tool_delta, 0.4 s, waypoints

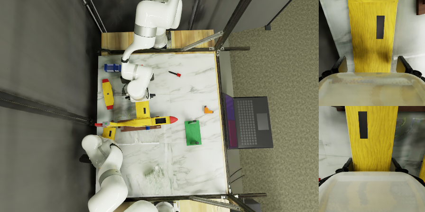R -100 1165 249, 1 100 6, -100 1 -10, 76. L -318 1259 -7, 0 100 -1, 99 0 -12, 88. Camera 1284, 0 98 17, 100 0 0

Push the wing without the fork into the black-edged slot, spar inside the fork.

R500500500500500500459 L500499526500500500501
